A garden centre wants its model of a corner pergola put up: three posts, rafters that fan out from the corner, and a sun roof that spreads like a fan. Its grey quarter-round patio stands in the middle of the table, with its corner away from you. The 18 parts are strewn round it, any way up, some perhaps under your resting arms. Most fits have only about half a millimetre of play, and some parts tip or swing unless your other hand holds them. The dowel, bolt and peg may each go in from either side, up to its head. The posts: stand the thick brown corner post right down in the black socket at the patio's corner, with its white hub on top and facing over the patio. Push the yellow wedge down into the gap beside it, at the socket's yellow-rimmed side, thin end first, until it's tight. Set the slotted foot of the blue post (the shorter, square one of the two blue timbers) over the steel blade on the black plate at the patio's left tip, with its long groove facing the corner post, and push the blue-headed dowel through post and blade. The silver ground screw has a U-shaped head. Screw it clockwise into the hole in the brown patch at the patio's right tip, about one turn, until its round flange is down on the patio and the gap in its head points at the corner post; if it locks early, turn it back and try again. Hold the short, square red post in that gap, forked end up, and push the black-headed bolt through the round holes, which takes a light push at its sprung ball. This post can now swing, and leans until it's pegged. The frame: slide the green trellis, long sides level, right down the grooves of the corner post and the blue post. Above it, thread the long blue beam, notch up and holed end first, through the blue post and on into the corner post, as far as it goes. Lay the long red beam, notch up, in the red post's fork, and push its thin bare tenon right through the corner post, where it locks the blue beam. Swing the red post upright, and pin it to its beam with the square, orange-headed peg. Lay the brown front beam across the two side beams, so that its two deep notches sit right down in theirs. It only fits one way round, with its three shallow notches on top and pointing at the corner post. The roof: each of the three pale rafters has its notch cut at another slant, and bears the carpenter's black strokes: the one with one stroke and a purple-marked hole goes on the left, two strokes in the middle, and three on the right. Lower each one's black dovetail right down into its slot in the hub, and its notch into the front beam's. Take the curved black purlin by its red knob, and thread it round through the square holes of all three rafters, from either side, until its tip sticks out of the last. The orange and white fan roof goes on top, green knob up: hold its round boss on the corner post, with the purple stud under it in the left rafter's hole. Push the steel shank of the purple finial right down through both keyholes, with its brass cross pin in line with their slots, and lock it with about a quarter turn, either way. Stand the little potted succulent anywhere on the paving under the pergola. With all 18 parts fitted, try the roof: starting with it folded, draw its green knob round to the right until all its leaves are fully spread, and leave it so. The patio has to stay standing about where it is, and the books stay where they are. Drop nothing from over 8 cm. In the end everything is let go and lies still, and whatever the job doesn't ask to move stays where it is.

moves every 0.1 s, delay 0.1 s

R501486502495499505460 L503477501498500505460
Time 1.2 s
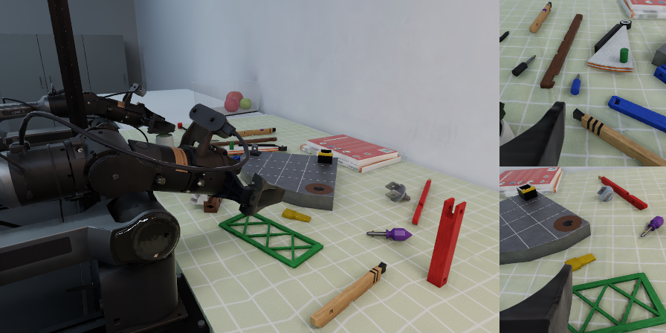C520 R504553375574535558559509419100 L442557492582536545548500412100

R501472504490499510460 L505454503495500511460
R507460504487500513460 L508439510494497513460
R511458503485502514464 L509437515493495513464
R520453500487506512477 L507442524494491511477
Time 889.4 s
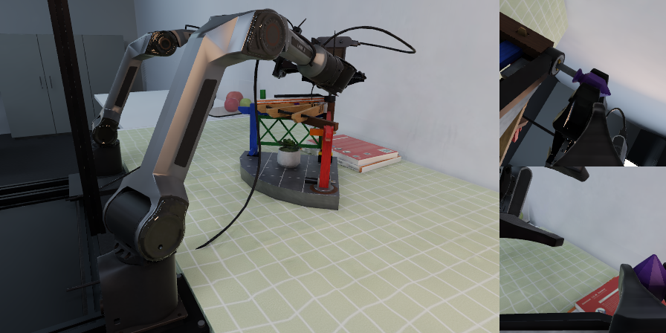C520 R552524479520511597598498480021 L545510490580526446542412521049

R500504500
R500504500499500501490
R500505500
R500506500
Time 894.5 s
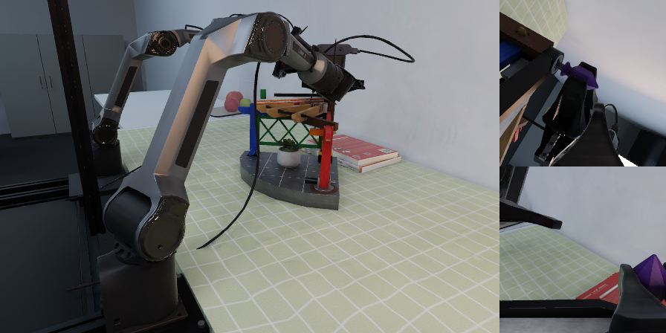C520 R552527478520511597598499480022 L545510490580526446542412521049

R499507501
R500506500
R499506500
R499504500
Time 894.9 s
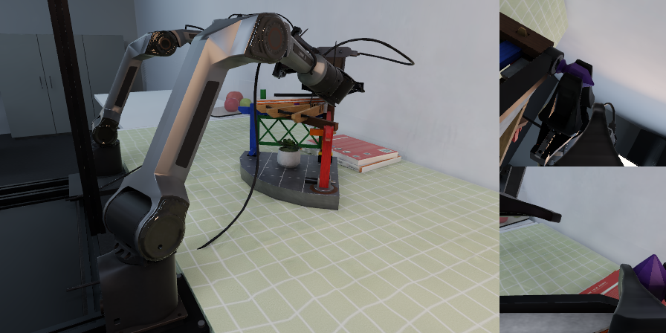C520 R552529479520511597598499480022 L545510490580526446542412521049

R499504500
R500504500
R500503501
R499503501
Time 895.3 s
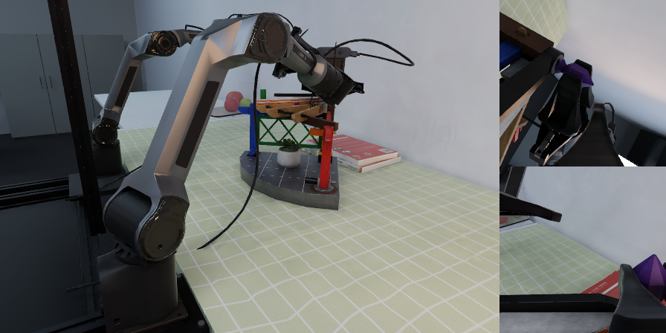C520 R552529478520511597598499480022 L545510490580526446542412521049

R500503500
R499503500
R499502500
R499502500
R499503500
R499502500
R499502500
R499502500
R499504500
R499505500
R499505500
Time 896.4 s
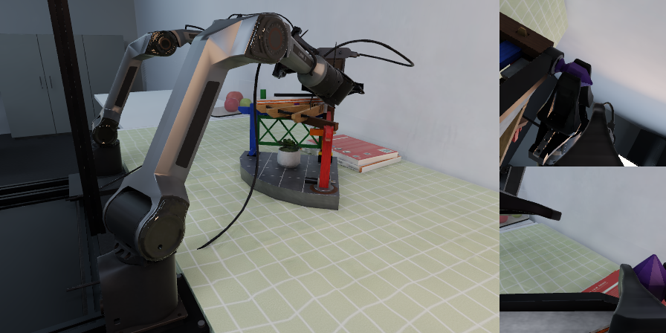C520 R552529478520511597598499480022 L545510490580526446542412521049

R500506500
R500506501
R499506501
R499506500
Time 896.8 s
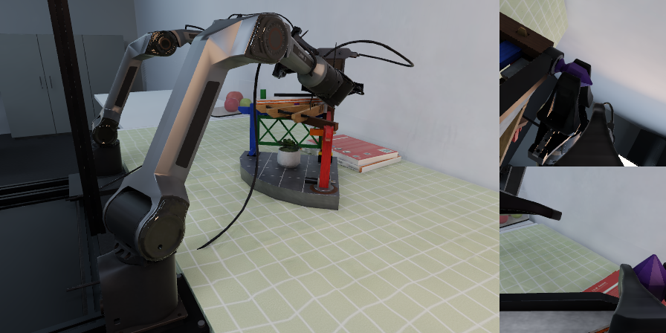C520 R552529478520510597598499480022 L545510490580526446542412521049

R500505500
R499504501
R500505500
R500504500
R499504500
R500504500
R500504500
R500504500
R500504500
R500504500
R500504500
R500503500499502501490
R500501500499504501490
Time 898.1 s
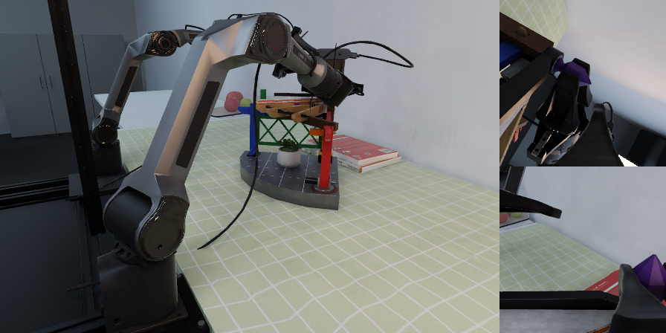C520 R552530478520510597598499480022 L545510490580526446542412521049

R500500500499507500490
R500499500499508500490
R500499500499509500490
R500499500500508500490
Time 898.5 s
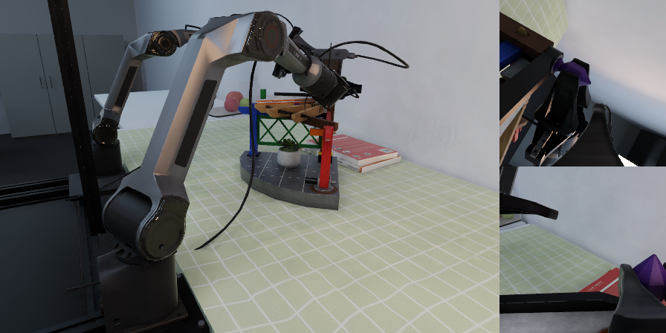C520 R552530479525510596597499475022 L545510490580526446542412521049

R500499500500508500490
R500499500499508500490
R500499499499509500490
R500498499499509500490
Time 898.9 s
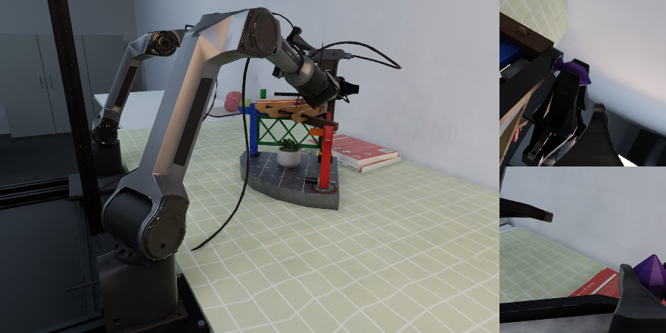C520 R552530479534510594594499466022 L545510490580526446542412521049

R500499499499506500490
R500499499499503501490
R498498500
R498498500
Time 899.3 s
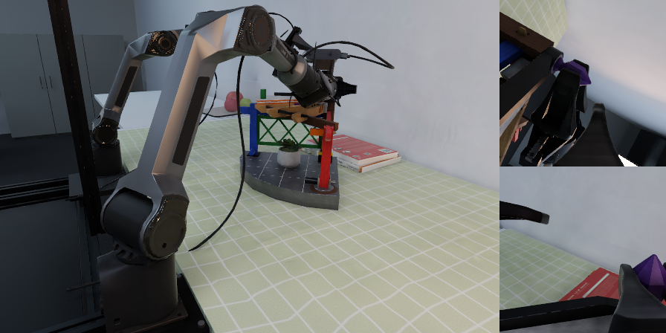C520 R553530479539510592592499461022 L545510490580526446542412521049

R498499500
R498499500
R498498500
R498499500
R498499500
R498498500
R498498500
R498499500
R498499500
R498498500499504500490
R499498500499507500490
R500498499499509500490
R500498499499510501490
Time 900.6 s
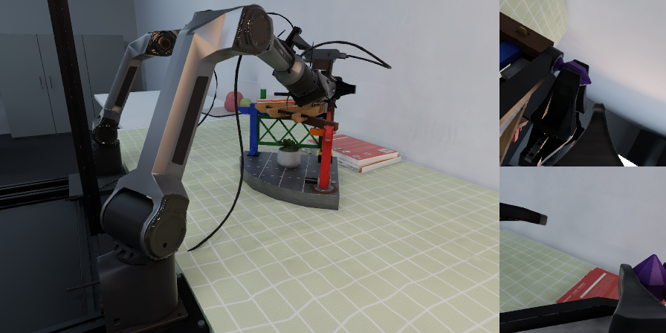C520 R553530479543510590590499457022 L545510490580526446542412521049

R500498499499510501490
R500498499499510500490
R499498499500509500490
R499498499500509501490
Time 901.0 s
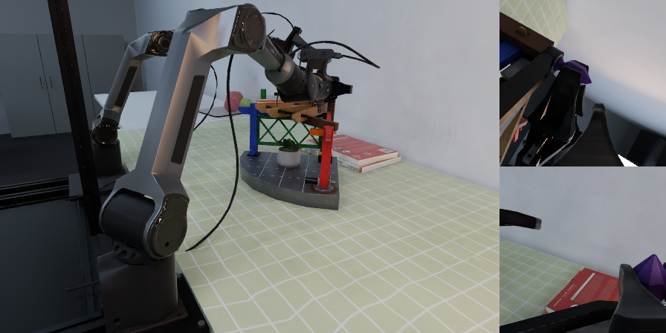C520 R554530479552510585585499448022 L545510490580526446542412521049

R499498499500509501490
R498498500500509501490
R499498500499509501490
R499498500499509501490
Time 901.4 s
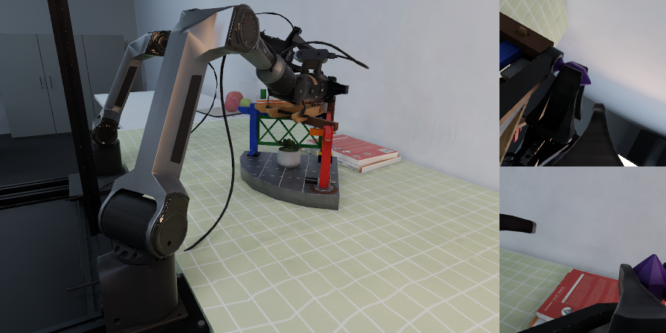C520 R554530479561510579579499439022 L545510490580526446542412521049

R499499501500509501490
R499498500500509500490
R499498500500509501490
R499499500500509501490
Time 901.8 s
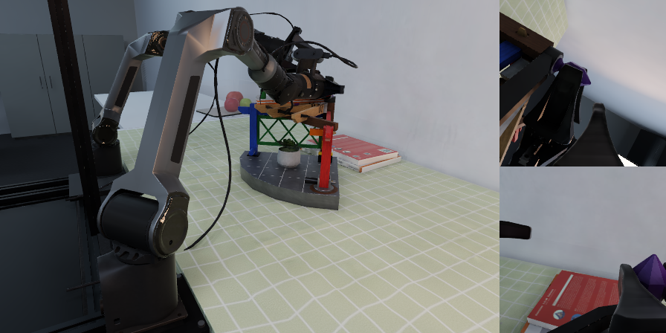C520 R554530479569511572572499431022 L545510490580526446542412521049

R499499501500506501490
R498498501500503500490
R498498501
R498499501
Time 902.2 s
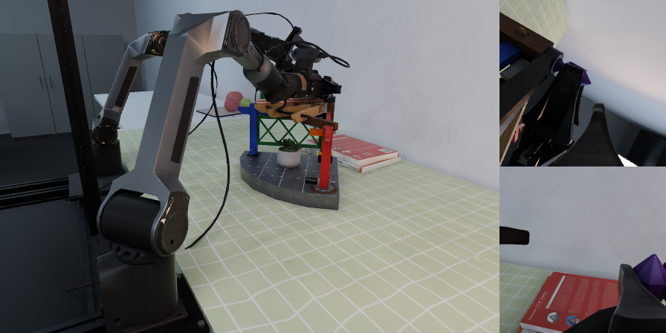C520 R555530479573511567568499426022 L545510490580526446542412521049

R498499501
R498499501
R498498501
R499499501
hold
R499498501
R499499501
R499499501
R499499501
R499497501
R498495501
R498494501
R498493501
R498494501
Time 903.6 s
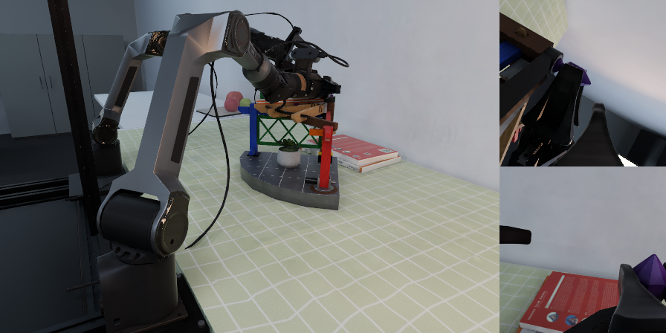C520 R555530479574511567567499426022 L545510490580526446542412521049

R499494501
R499494501
R498494501
R498494501
R498494501
R498494501
R498494501
R499494500
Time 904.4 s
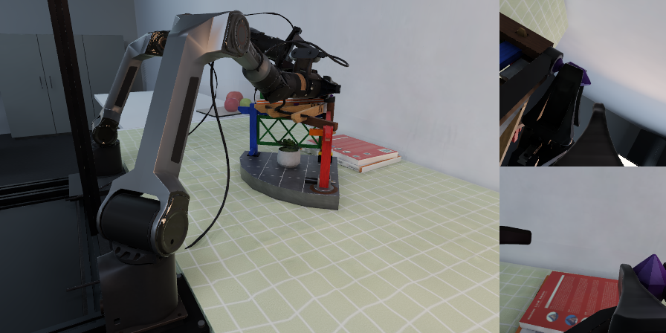C520 R555530479574512567567499426022 L545510490580526446542412521049

R499495500
R499495501
R499495501
R498495501
R499494500
R499494500
R499495500501499500527
R499495500501499500527
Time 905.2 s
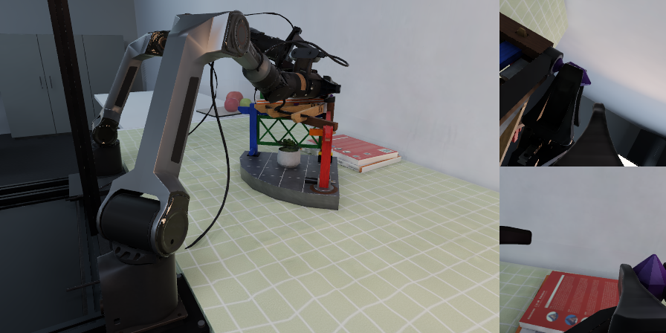C520 R555530479574512567567499426024 L545510490580526446542412521049

R499495500501498500521
R499494500
R500493499501493500500
R501492499501489500500
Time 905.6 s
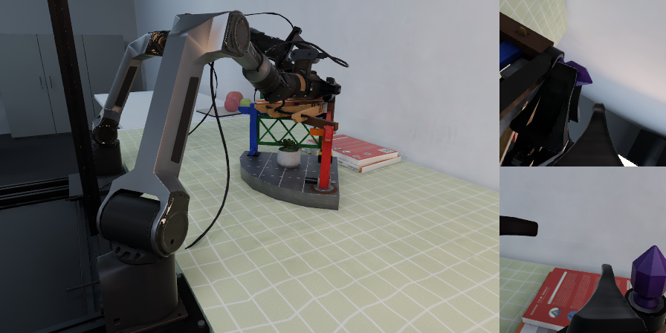C520 R554531479572513568569499428047 L545510490580526446542412521049

R501491498501487500500
R500491498500486500500
R499490499500486500500
R499490499501485500500
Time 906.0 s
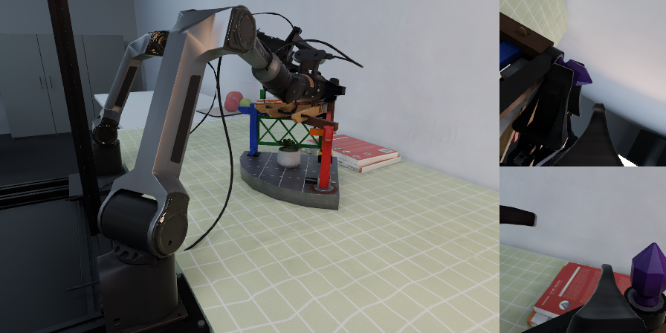C520 R553531479561515578579499438047 L545510490580526446542412521049

R499490499501485499500
R498490499501485500500
R498492499500485500500
R498491500500485500500
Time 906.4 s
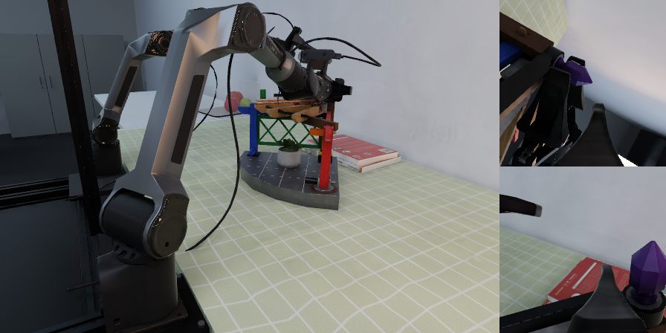C520 R553532479548517586587499452047 L545510490580526446542412521049

R498488501501485499500
R498489501501484499500
R498492501501484500500
R499494501500484501500
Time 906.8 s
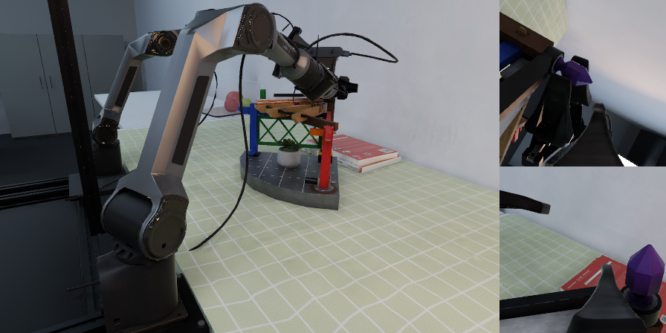C520 R552531478534518592594498466047 L545510490580526446542412521049

R498495501500484501500
R497495501500484501500
R497495500500485500500
R497495500499485500500
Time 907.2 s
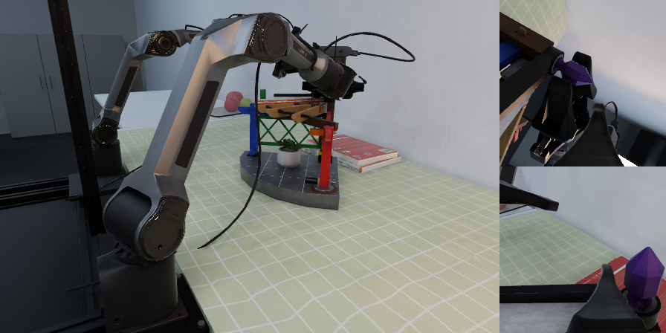C520 R552531478518519597598499482047 L545510490580526446542412521049

R498495499500489500500
R498495499500494501500
R499496499
R500495500
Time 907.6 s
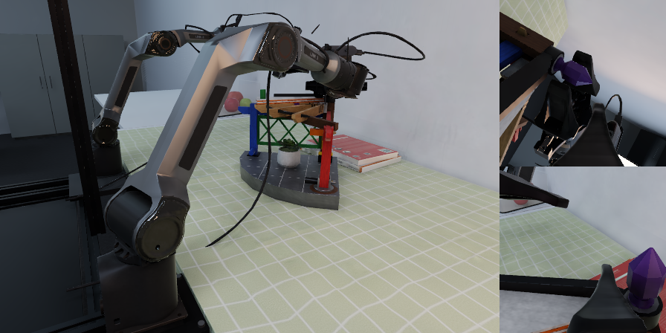C520 R551531478508520598600499492047 L545510490580526446542412521049

R500495500
R500495500
R500495499
R500495499
R500495499
R500496500
R500495500
R500496499
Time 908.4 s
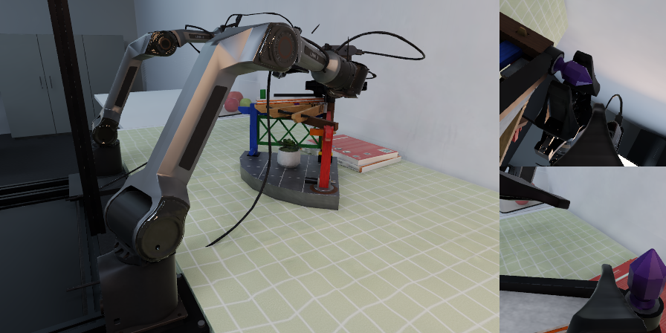C520 R551530478507520598600500493047 L545510490580526446542412521049

R501497499
R501497499
R501497499
R501497499
R501497499
R501497499
R500498500
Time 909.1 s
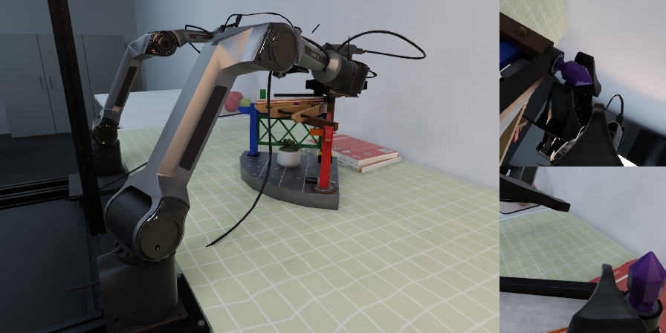C520 R551530478507519598600500493047 L545510490580526446542412521049

hold
hold
R500499500500500500464
R500499500500500500464
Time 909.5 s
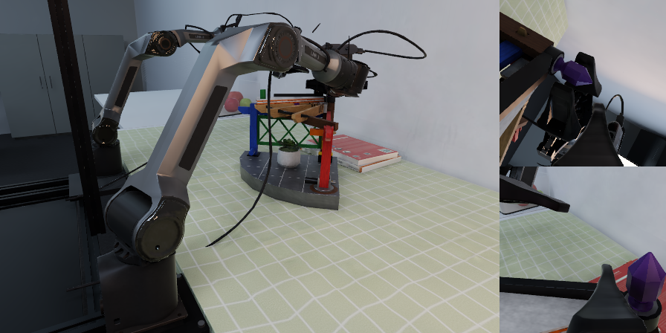C520 R551530478507519598600500493040 L545510490580526446542412521049

R500499500500500500478
R500499500500500500490
R500499500500500500490
R500499500500500500490
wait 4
R500499500500503500490
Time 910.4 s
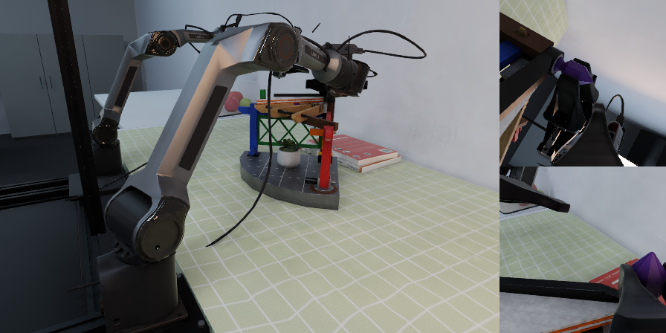C520 R551530478507520598600500493021 L545510490580526446542412521049

R501498500501507500490
R501499500500510500490
R500499500500511500490
R500499500500511500490
R500499499500511500490
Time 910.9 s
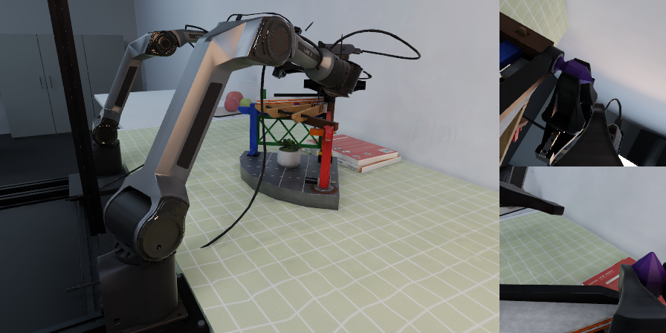C520 R551530478515519597599501485021 L545510490580526446542412521049

R501499499500511500490
R501499499500512499490
R500499499500512499490
R500498499500512499490
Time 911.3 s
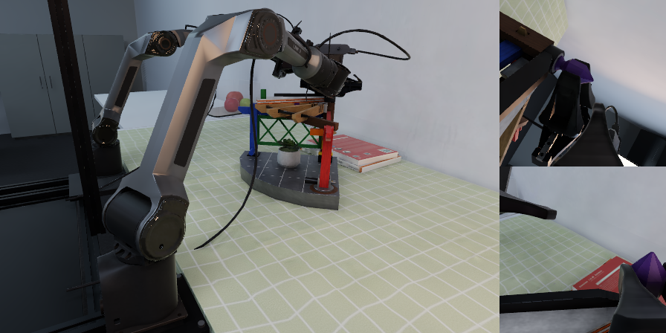C520 R552530479526519595596500473021 L545510490580526446542412521049

R500498498500511500490
R500498498500511500490
R500498498500511500490
R500498498499511500490
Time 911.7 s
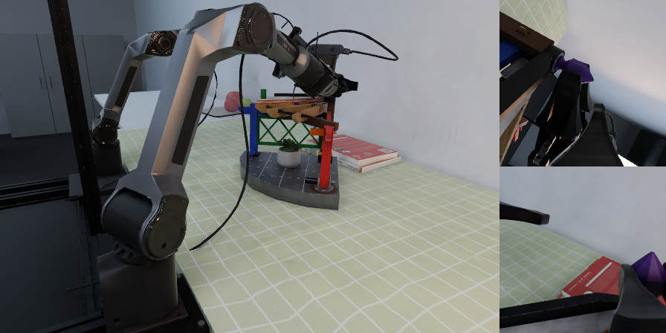C520 R553530479538519591592501462021 L545510490580526446542412521049

R500498498499511500490
R500498498500511500490
R500498498500511499490
R500498498500511499490
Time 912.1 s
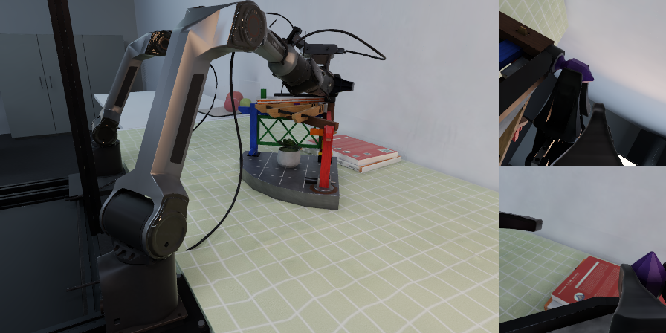C520 R553530479548519585587500451021 L545510490580526446542412521049

R500498498500510500490
R500498498500510500490
R500498498500510500490
R500498498499511499490
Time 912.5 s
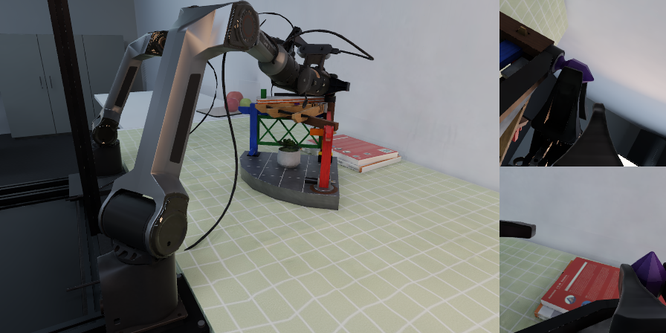C520 R554530479558520579581500441021 L545510490580526446542412521049

R500498499500511500490
R500498499500511500490
R500498499501511500490
R500498499501511500490
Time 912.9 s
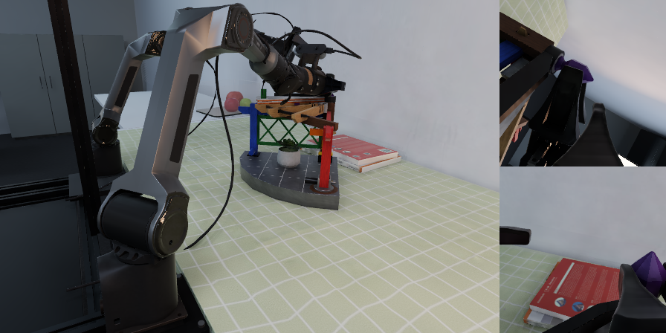C520 R554530478567520572573499432021 L545510490580526446542412521049

R500498499501511500490
R500498499500510500490
R500498499500510500490
R500498499500510500490
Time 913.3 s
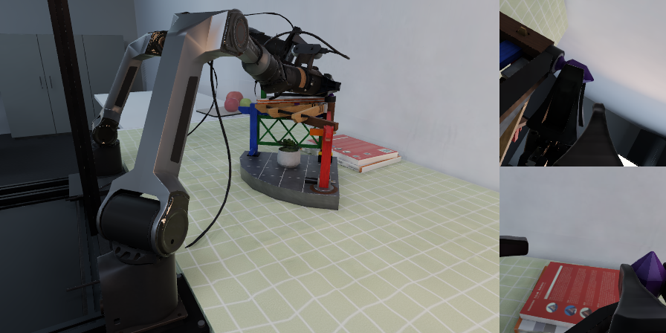C520 R555530478574520564566500425021 L545510490580526446542412521049

R500498499501511500490
R499498499500511500490
R499498499500507500490
R499498499500504500490
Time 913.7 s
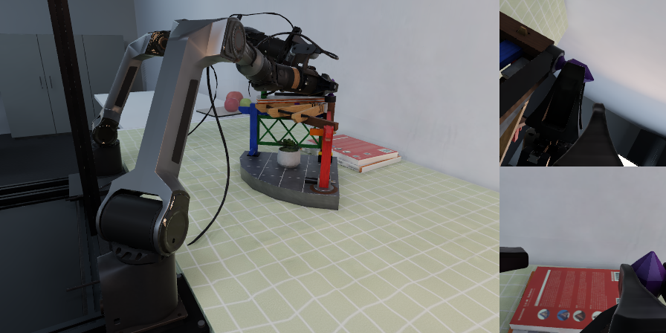C520 R555530478581520555556500417021 L545510490580526446542412521049

R499498500
R499498500
R499498500
R499498501
